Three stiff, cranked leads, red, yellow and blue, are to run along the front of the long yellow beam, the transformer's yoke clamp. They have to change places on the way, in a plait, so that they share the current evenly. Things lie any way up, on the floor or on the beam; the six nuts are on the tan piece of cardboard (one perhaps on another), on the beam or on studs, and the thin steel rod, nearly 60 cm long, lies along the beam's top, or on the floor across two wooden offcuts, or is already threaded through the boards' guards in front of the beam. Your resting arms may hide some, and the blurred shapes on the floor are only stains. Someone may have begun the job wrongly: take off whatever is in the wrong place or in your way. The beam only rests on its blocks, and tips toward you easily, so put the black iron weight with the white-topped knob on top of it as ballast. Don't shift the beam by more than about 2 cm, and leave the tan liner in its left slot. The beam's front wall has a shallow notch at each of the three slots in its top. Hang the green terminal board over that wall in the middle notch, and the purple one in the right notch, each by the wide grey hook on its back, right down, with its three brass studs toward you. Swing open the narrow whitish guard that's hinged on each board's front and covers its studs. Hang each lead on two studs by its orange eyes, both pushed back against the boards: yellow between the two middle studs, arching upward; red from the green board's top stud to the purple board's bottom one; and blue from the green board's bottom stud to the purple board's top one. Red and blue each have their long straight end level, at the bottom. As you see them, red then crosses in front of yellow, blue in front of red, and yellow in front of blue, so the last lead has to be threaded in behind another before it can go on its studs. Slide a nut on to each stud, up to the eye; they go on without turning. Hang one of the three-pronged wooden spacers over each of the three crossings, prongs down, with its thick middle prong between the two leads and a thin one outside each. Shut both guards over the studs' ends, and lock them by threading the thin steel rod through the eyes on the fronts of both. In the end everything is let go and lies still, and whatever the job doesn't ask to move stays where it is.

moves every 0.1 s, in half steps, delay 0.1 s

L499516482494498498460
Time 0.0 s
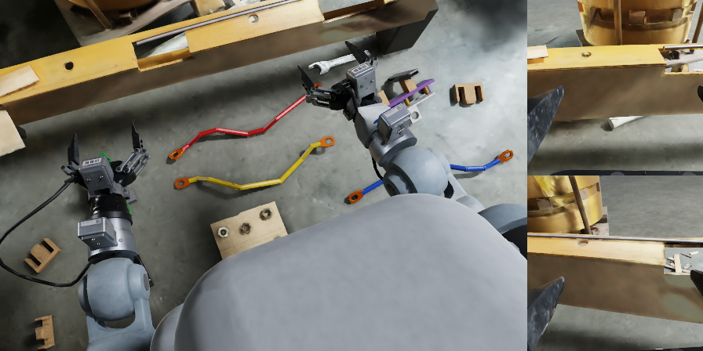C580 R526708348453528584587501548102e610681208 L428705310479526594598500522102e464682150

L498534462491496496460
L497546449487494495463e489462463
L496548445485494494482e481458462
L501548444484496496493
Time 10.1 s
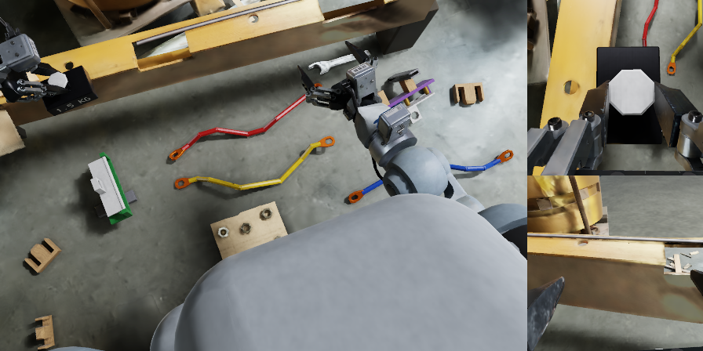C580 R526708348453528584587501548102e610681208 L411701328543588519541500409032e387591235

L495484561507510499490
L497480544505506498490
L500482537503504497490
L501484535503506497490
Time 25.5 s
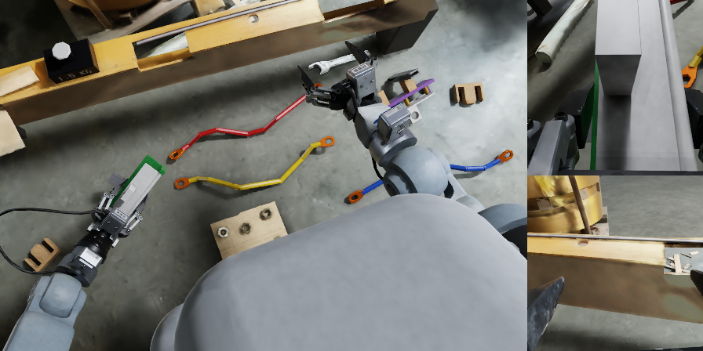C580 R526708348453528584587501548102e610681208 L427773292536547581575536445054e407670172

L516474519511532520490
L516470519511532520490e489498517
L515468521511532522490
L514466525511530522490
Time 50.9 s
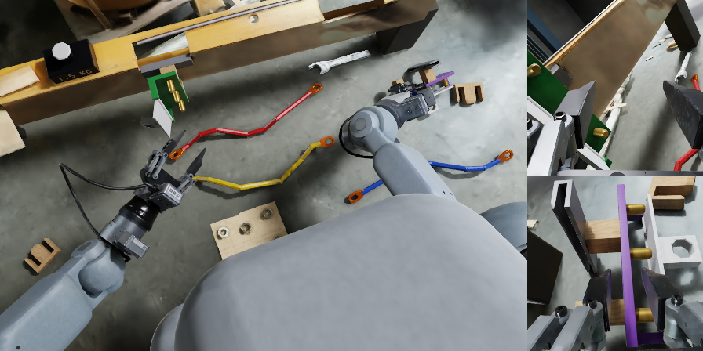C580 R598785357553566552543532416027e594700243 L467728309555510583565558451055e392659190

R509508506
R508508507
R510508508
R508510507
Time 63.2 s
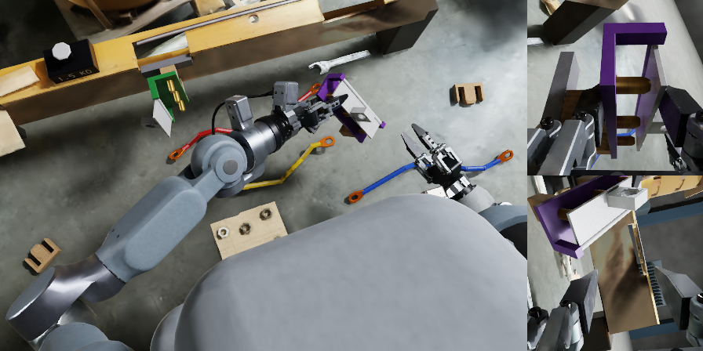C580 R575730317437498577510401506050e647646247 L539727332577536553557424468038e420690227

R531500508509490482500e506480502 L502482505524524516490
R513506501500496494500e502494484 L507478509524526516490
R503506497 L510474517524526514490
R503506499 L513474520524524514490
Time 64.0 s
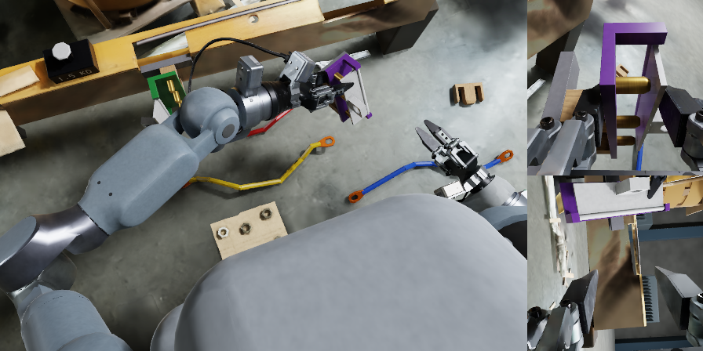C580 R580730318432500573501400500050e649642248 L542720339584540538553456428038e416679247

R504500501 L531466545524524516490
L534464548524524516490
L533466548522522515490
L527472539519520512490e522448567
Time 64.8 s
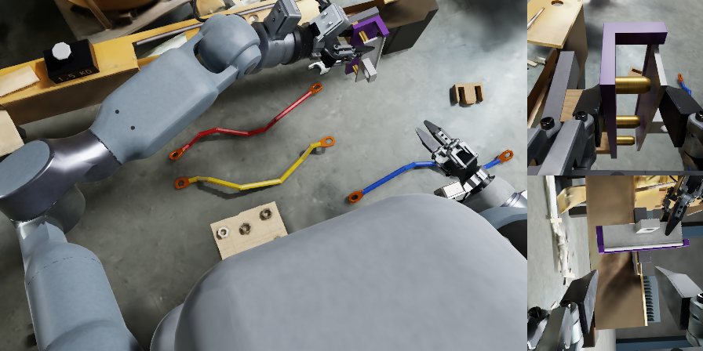C580 R580730318432500574501400501050e648643243 L550711354584547527538485409038e423664271

L516484515509508504490
L512486513507506503490
Re496504477 L510490508506508502490
Re497506475 L512488507506508502490
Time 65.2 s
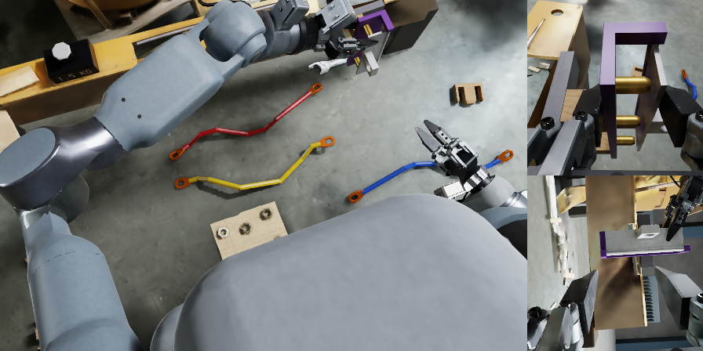C580 R580730318432500573500400501050e648643242 L552709356584549525534491406038e425661274

L511488509505506504490
L510490506506506502490
L507492503
L504498500
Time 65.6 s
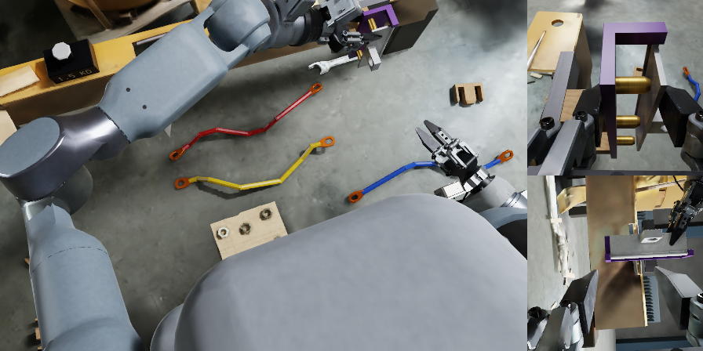C580 R580730318432500573500400501050e648644240 L554707359583550524531494405038e427658277

L506496496
L506494496
L506496496
L506496496
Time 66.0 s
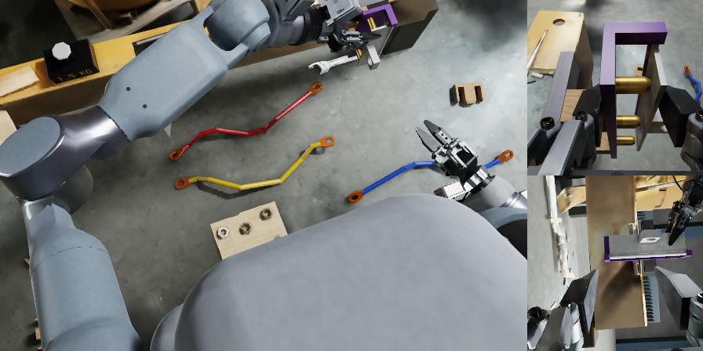C580 R580730318432500573500400500050e648644240 L553707359583550524531495405038e427658277

L506496496
L503498499
hold
hold
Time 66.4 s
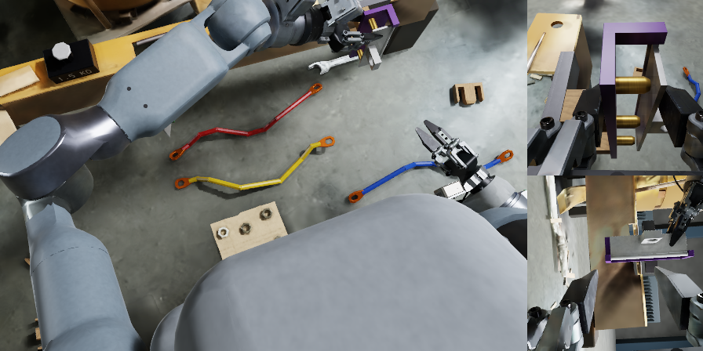C580 R580730318432500573500400501050e648644240 L554707358584549524530495405038e428658277

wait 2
L494508509503500503490
L490516520505500504490
L493524517
L496528509
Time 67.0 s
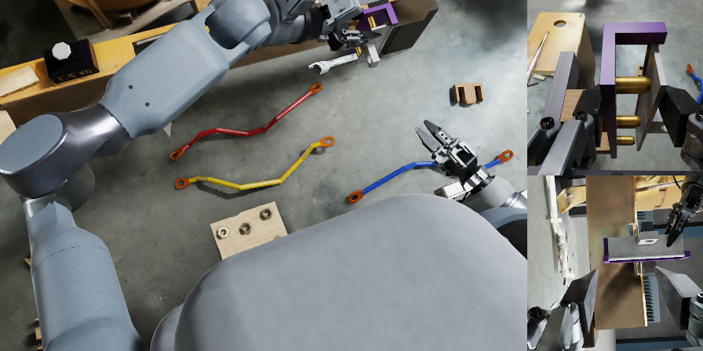C580 R580730318432500573500400501050e648644240 L553709360583550524530497405038e428658278

L500522500
L499520497
L500516500
L500520500
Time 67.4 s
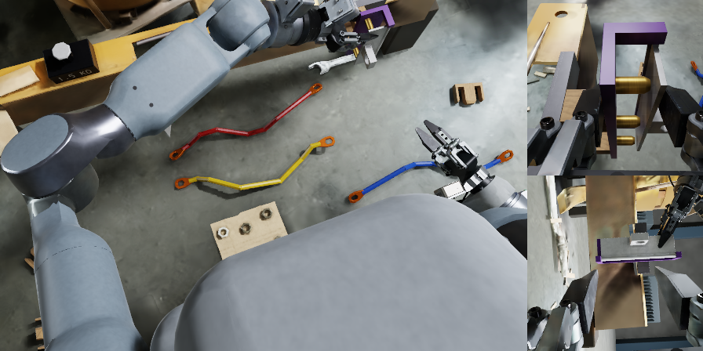C580 R580730318432500573500400501050e648644240 L553712361583550525530498405038e429659278

L500514500
L498514499
L500516500
L500520500502500501490
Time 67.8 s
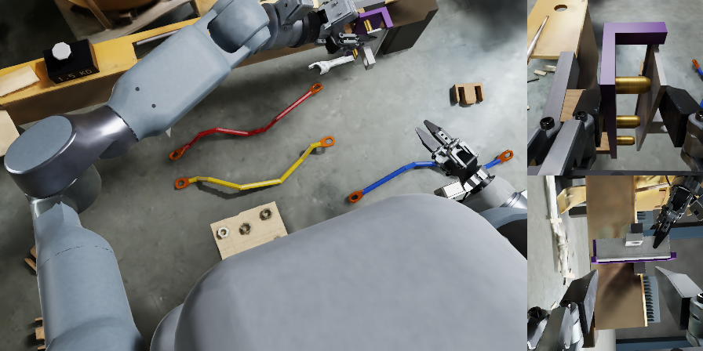C580 R580730318432500573500400501050e648644240 L553715361583550525530498405038e430660278

L500516500
L498508499
hold
hold
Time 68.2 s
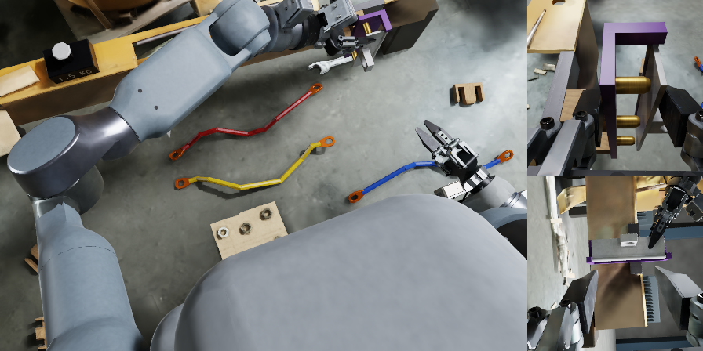C580 R580730318432500573500400501050e648644240 L553717361583550525530499405038e430661278

hold
L500508500
L499514502
L497516501
L497518501
L497518501
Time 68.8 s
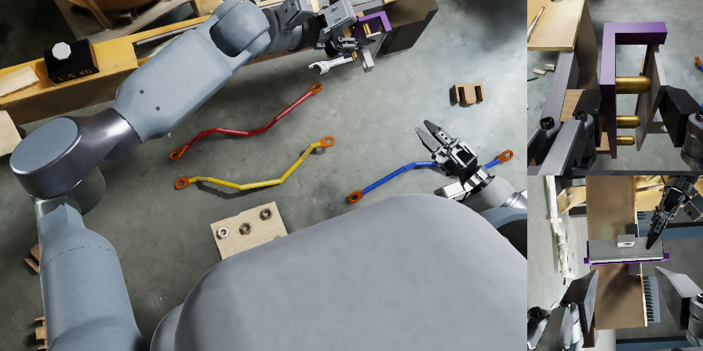C580 R580730318432500573500400501050e648644240 L553718361583550525530499404038e431661277

L497518503500500500490
L495514502
L495510502
L497510501
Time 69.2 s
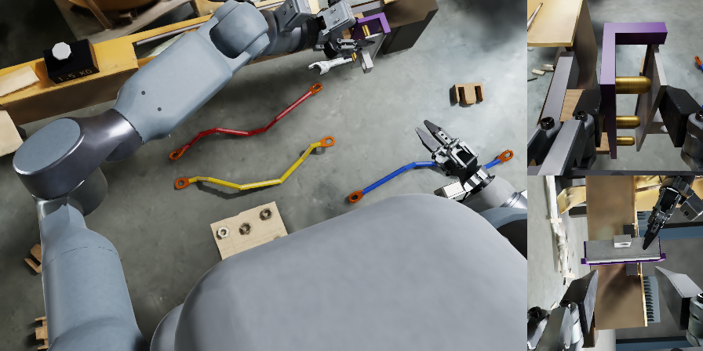C580 R580730318432500573500400501050e648644239 L553719361584549525529499404038e431662277

L497510501
L497510503
L497510503
L497510501
L497510501
L497510503
L497510503
L497510501
L497510501
L497510503
R483500515500508500500 L497510503499498502518
R465500529501514498500 L497510501499498502518
R447492541502518501500 L497510501499500502516
R445490547503518503500 L496510499499500502506
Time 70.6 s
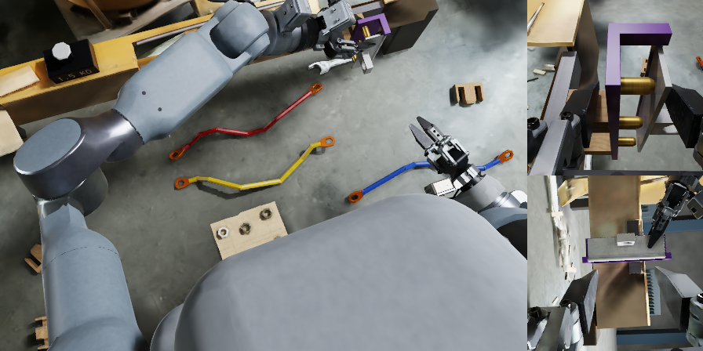C580 R576731322437502578499400501050e647647237 L553720362583549525529499404052e431662277

R443490546503518503500 L478488491
R443494544501520503500 L457464483
R442494543501520503500 L444456478501500496500
R442494543501520503500 L446460474503498493500
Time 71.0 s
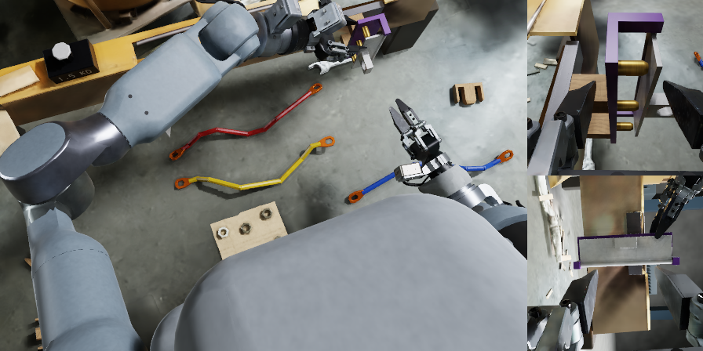C580 R566731331448501586499400500050e643655233 L547717360583550526530499405055e426661274

R464494526501510503500 L450484458503494488500
R484492509 L457496451504490484500
L461506441504490484500
L463504442505490483500
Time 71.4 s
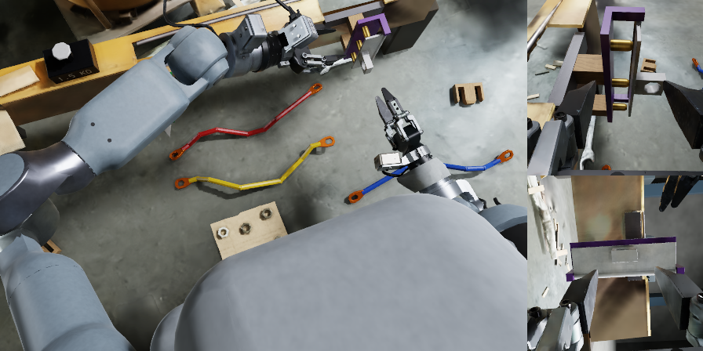C580 R560730335454500589500400500050e639661231 L536715353585542532535499407055e414663263

L462504444505488483500e460536413
L460508445505488483500e465534410
L460504445505488483500
L459506447505488483500
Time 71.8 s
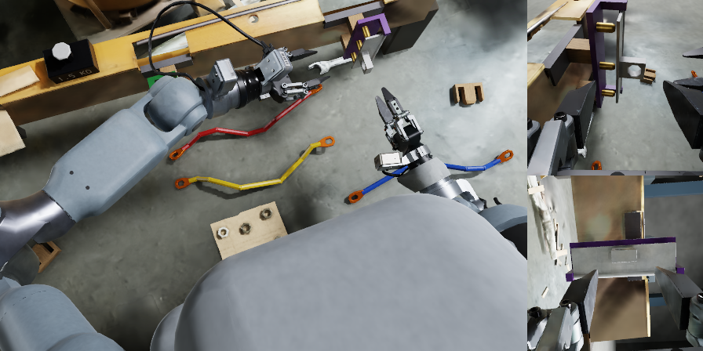C580 R560730335454500589500400500050e639660231 L528716342586531541543498410055e405669247

L459506447505488483500
L457510446504488484500
L457510446504488484500
L459508447504490484500
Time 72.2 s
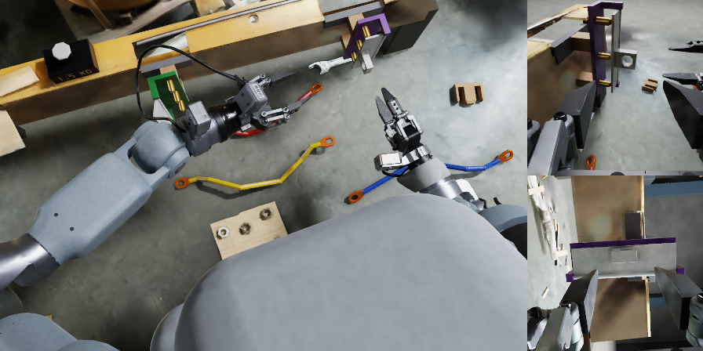C580 R560730335454500589500400500050e639660231 L519717332585519549551497414055e400671231

L458510449503490488500
L456510450504492491500
L456508448503494493500e487494436
L456510448501494492500e489492437
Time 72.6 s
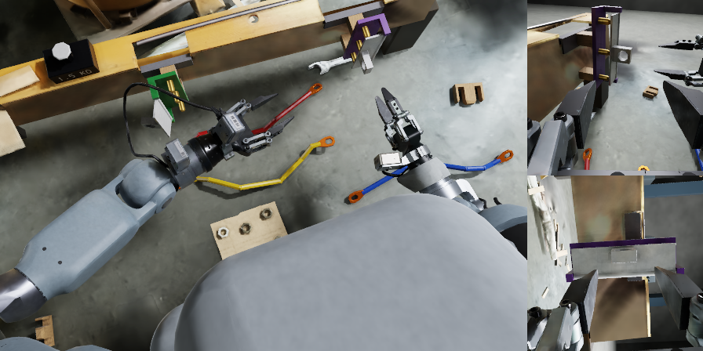C580 R560730335454500589500400500050e639660231 L510719322583511555556495417055e396670219

L456506448500496494500
L456510448501498496500
L456508450
L456512448
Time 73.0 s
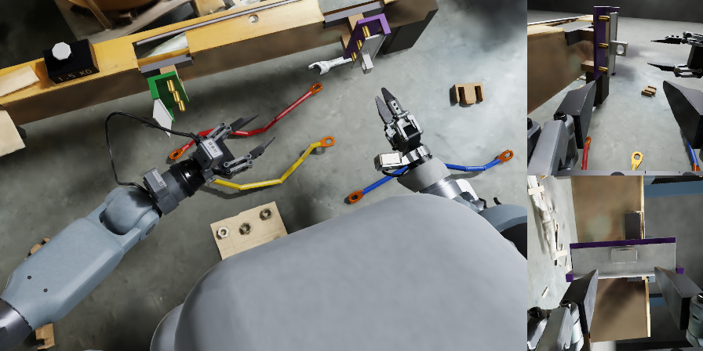C580 R560730335454500589500400500050e639660231 L501721313581507558558494419055e393666209

L459510451
L468508457e496486457
L475506466e500492461
L485500483
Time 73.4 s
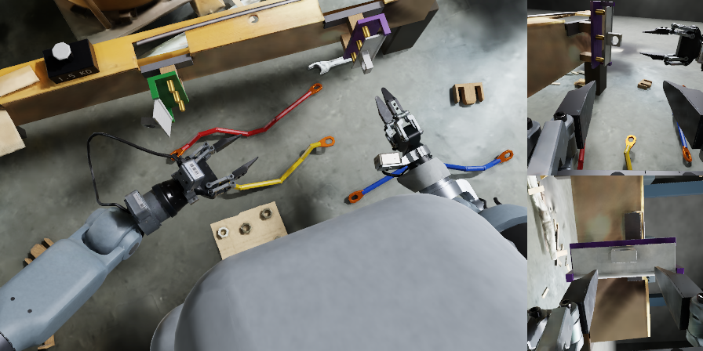C580 R560730335454500589500400500050e639660231 L493723304582507557558494419055e391662202

L486500486
L487500484
L485502483
L488502487e505500478
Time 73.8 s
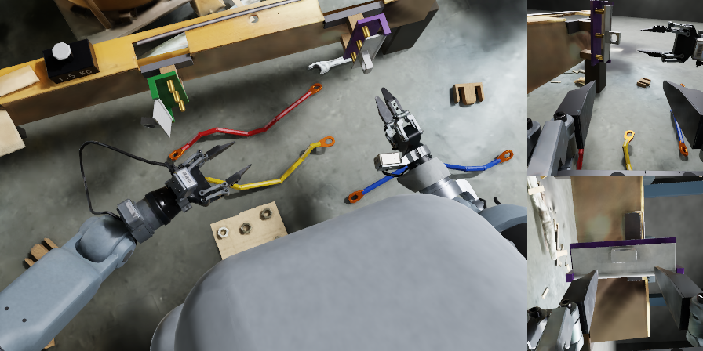C580 R560730335454500589500400500050e639660231 L490723301581507558558494419055e391661198

L490502487e505502476
L487504488
L487504488
L489502491
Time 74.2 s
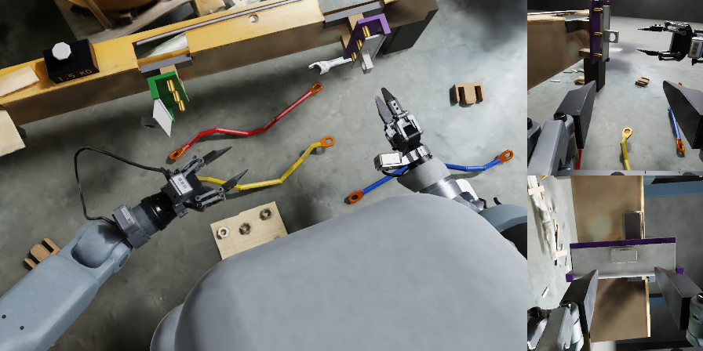C580 R560730335454500589500400500050e639660231 L489724298582507558558493419055e391661195

L493500495
Le504504491
Le504504491
hold
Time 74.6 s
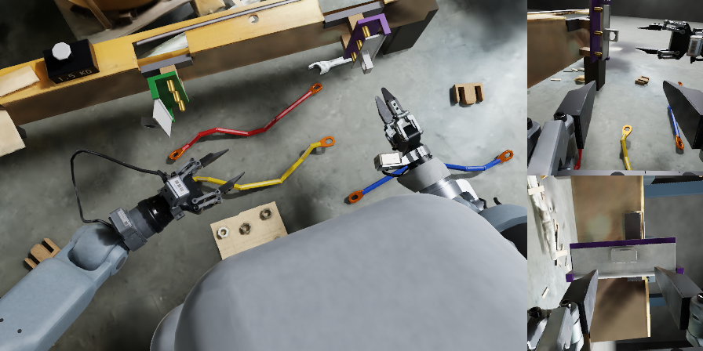C580 R560730335454500589500400500050e639661231 L487724297581507558558494419055e391660194

hold
hold
R491500518
R481502536501502498500
R479500546
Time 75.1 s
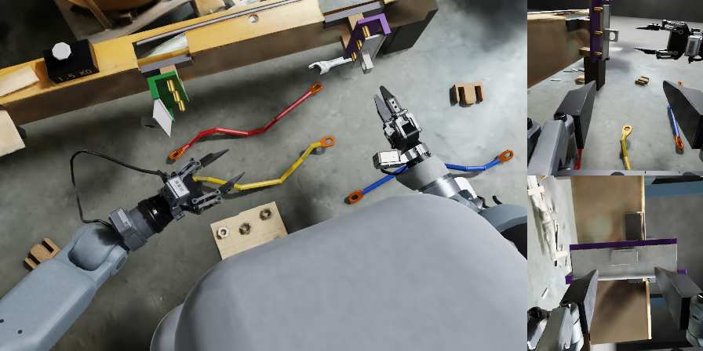C580 R558730337454500589500400500050e639662232 L487724297582507558558494419055e392661194

R481500537502502501500
R485502531
R490504520
R491504516
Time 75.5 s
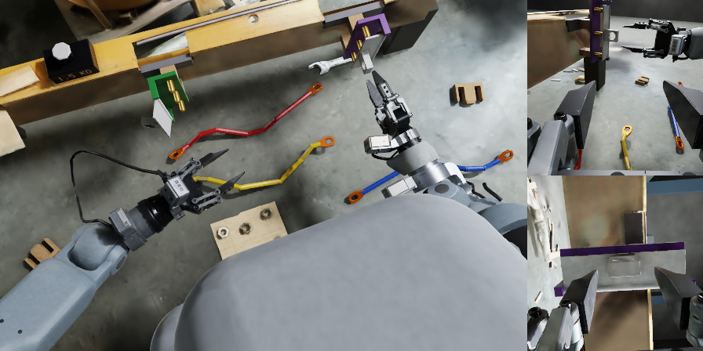C580 R555730344455499589500400499050e637666235 L487724297582507558558494419055e392661194

R492504514
R492504514
R492504514
R493504512
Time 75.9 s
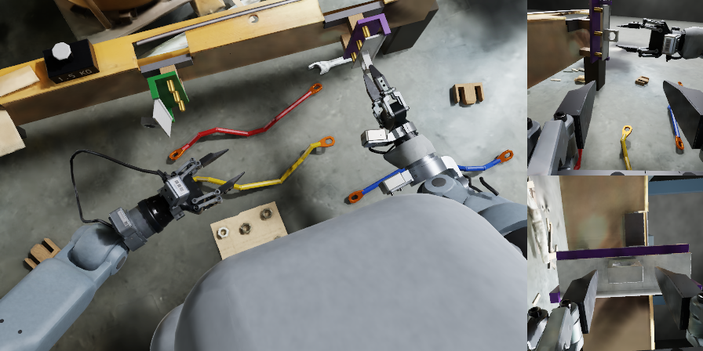C580 R554730348455499589500400499050e636668236 L487724297582507558558494419055e392661194

R493502512
R494504509
R499504504
R500504500
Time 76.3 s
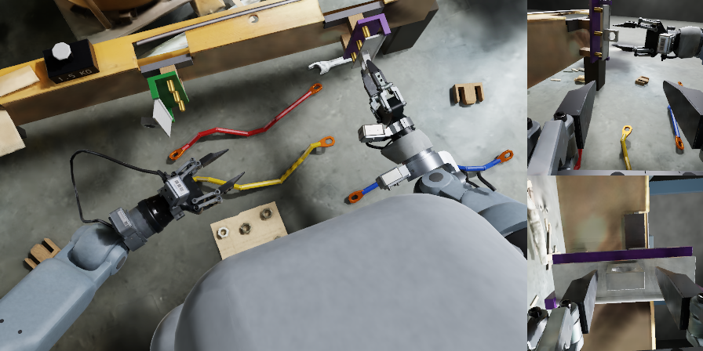C580 R552730350455499589500400499050e635669237 L487724297582507558558494419055e392661194

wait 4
R500502500500502500495
R500502500500502500495
R500500500500500500493
R500500500501500498493
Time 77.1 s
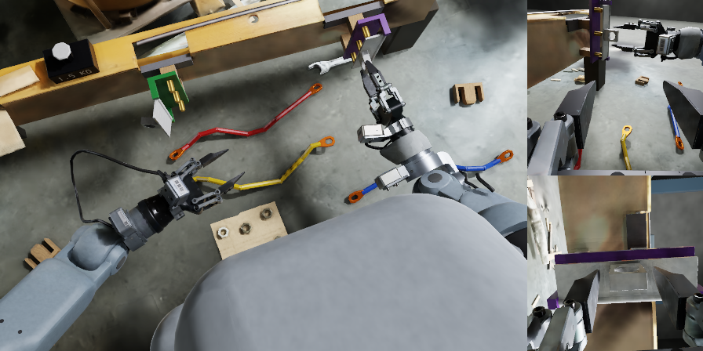C580 R552730350456499590500400499046e635669237 L487724297582507558558494419055e392661194

R500500500500500500493
R500500500500500500493
R500500500500500500493
R500500500500500500493
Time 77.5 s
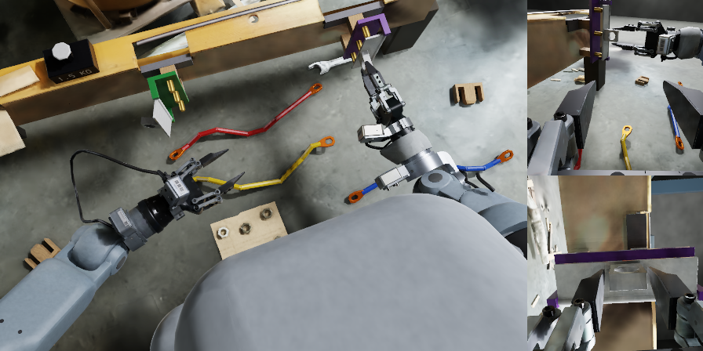C580 R552730350455499589500400499037e635669237 L487724297582507558558494419055e392661194

R500500500500500500493
R500500500500500500493
R500500500500500500493
R500502500498500499493
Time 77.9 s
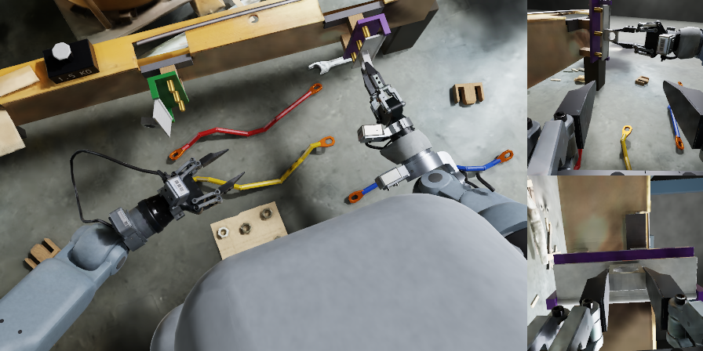C580 R552730350455499589500400499030e635669237 L487724297582507558558494419055e392661194

R500502500498500499495
R500502500500500500495
R502502501500500500506
hold
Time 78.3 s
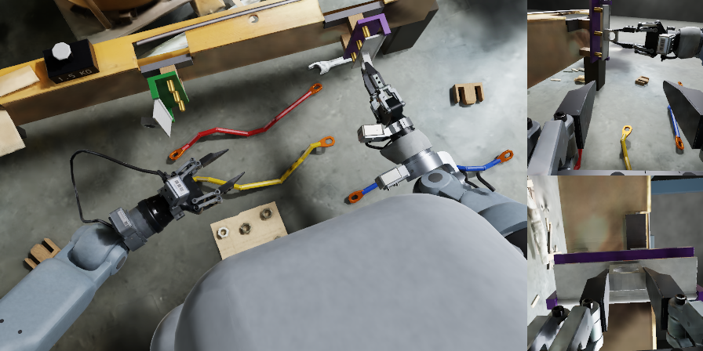C580 R552730350455499589500400499030e635668237 L487724297582507558558494419055e392661194

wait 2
R513502494498492499500
R525502491498486499500
R536502491500482500500
R539502494500482500500
R540502501501484498500
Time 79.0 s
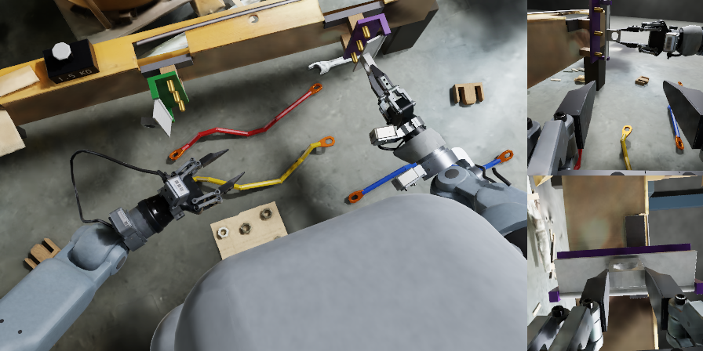C580 R556730348446499584501400500030e639664240 L487724297582507558558494419055e392661194

R542502508501484498500
R542502515501484498500
R539502520501484496500
R537502526501484496500
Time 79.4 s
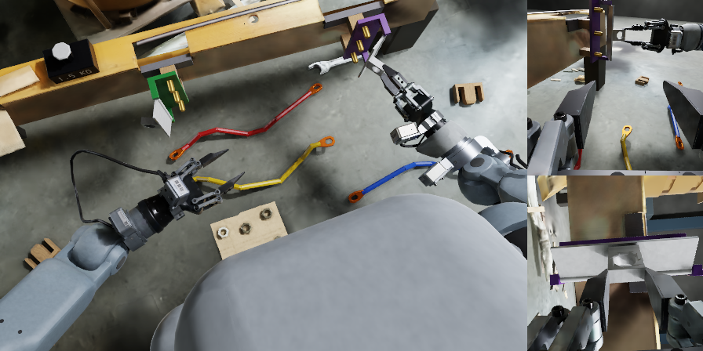C580 R562730348435499576501400500030e642658246 L487724297582507558558494419055e392661194

R536502529501484498500
R531502534501484498500
R526502536501484498500
R520502536501486496500
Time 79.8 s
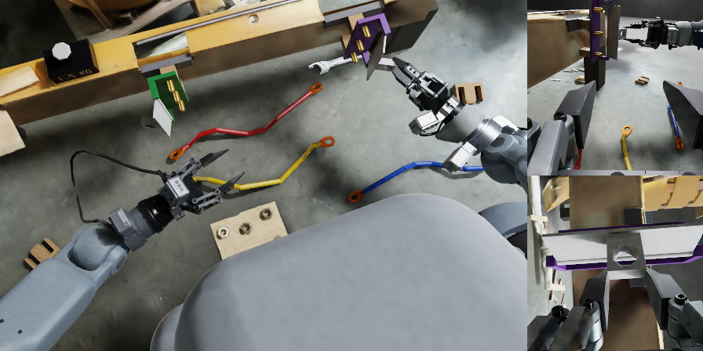C580 R567730353426499567501400500030e643657253 L487724297582507558558494419055e392661194

R513502531501488498500
R507502525501490498500
R505502515
R502502512500496500500
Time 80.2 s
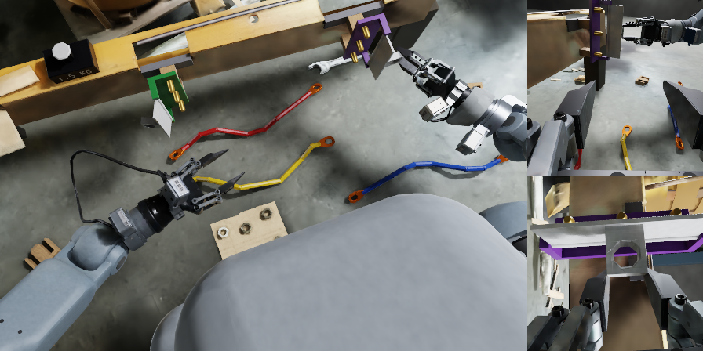C580 R569730358421500561500400500030e641659258 L487724297582507558558494419055e392661194

R499502513500492500500
R500502517500492500500
R500502517500492500500
R499502513
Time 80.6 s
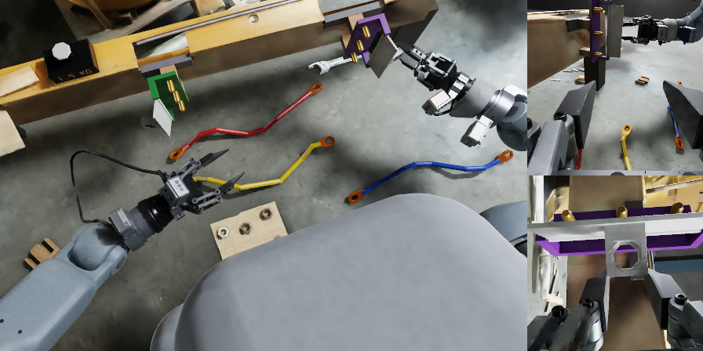C580 R569730361417500557500400500030e640660261 L487724297582507558558494419055e392661194

R500502506
hold
hold
hold
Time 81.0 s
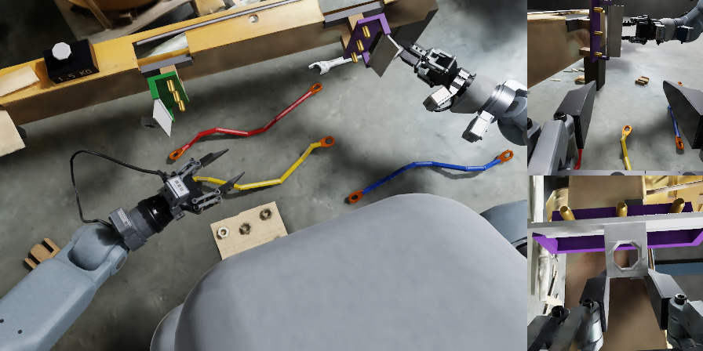C580 R569730362417500555500400500030e639661262 L487724297582507558558494419055e392661194

R501502498500498500518
R501502498500498500519
R500500500500500500515
R497494501502500501505
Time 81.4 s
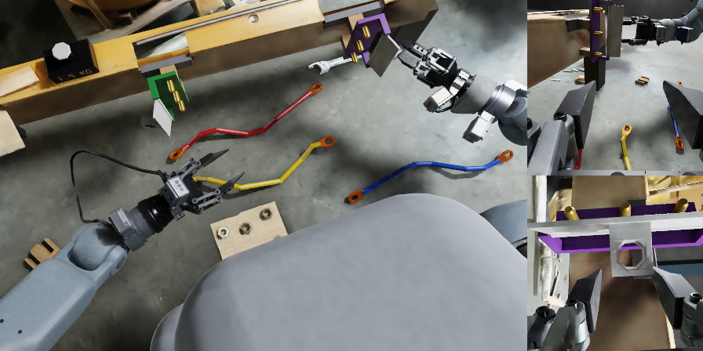C580 R569731362416501555499400500046e639662262 L487724297582507558558494419055e392661194

R497496501
hold
hold
hold
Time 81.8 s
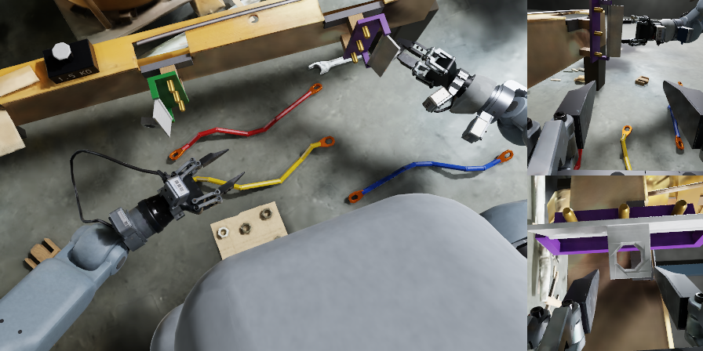C580 R569730362416500555500400500048e639661262 L487724297582507558558494419055e392661194

hold
R522498487
R544498472
R557510460497502497500
R557514456495504496500
R548528455486512492500
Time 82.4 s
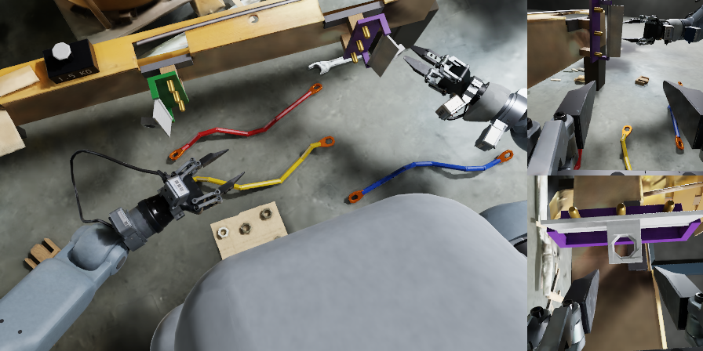C580 R576730356417500556500400500048e642657260 L487724297582507558558494419055e392661194

R538542453478520489500
R527548444475520488500
R523548442475520488500e523440492
R524546445475520488500e519442501
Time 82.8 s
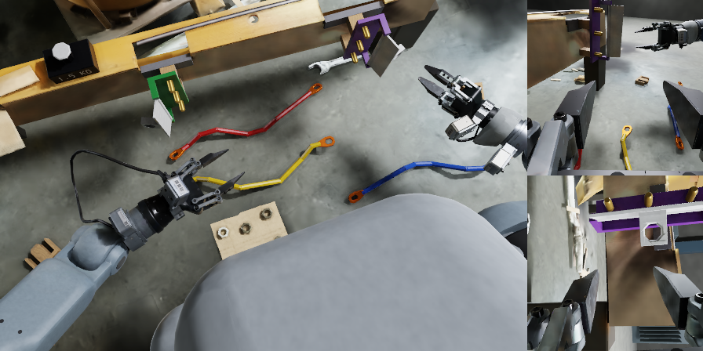C580 R585738349426515566493401514048e646648256 L487724297582507558558494419055e392661194

R522550440474520490500
R522550440474520490500
R524546445475522488500
R525546448475522488500
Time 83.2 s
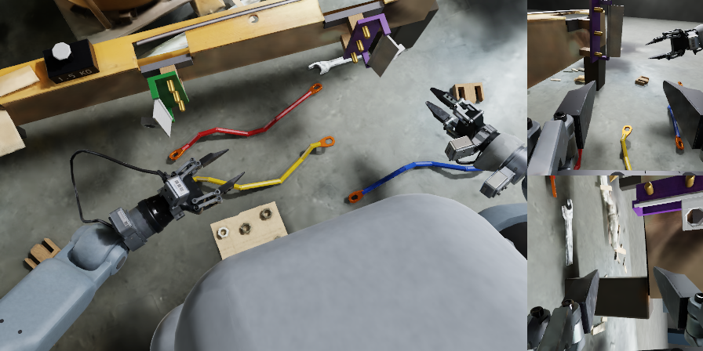C580 R592748339440532573488406532048e649638256 L487724297582507558558494419055e392661194

R522548444474520490500
R524546445474520490500
R525544448475522488500
R524544447475522488500
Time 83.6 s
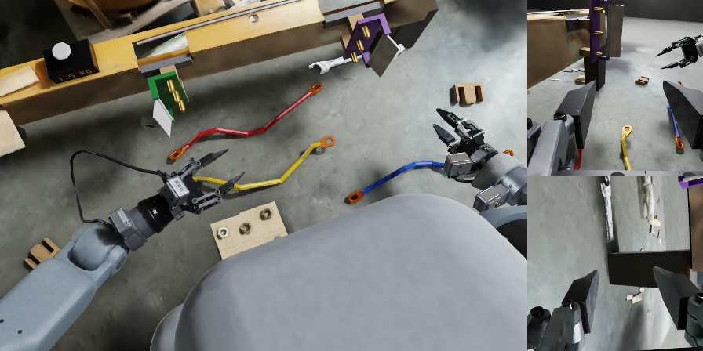C580 R598757330456550575487414550048e650633257 L487724297582507558558494419055e392661194

R522544446477522488500
R525546450477522488500
R525546448476522490500
R525544450476522490500
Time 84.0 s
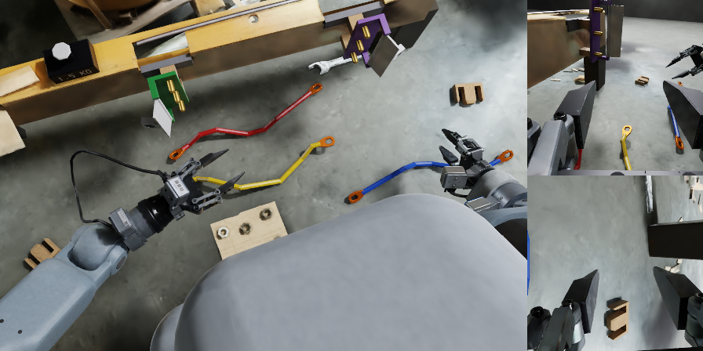C580 R605767320473565571489425565048e651631256 L487724297582507558558494419055e392661194

R525546448475522488500
R521542453478520489500
R516534461481518493500
R513528467485514494500
